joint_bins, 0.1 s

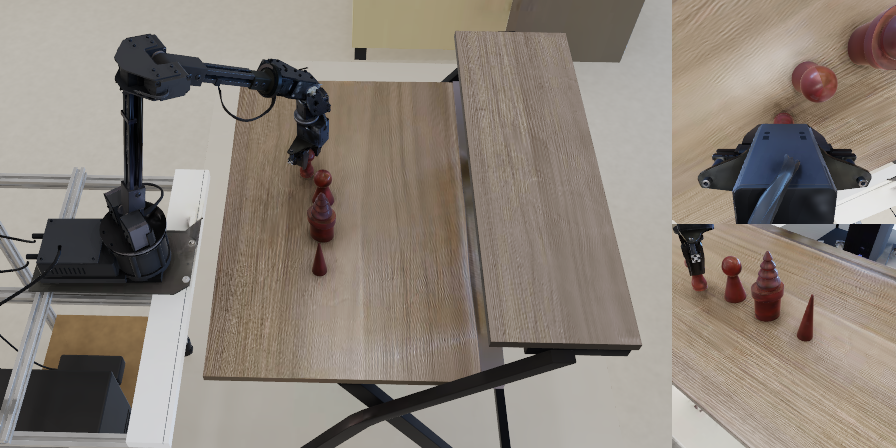R joints 33 12 20 2 58 64, 263 168 58, -1 -1 -100, -54 -84 1, 27. Camera 291 -684 1016, 2 59 -80, 100 -2 1

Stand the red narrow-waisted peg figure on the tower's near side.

126 114 147 128 125 127 2
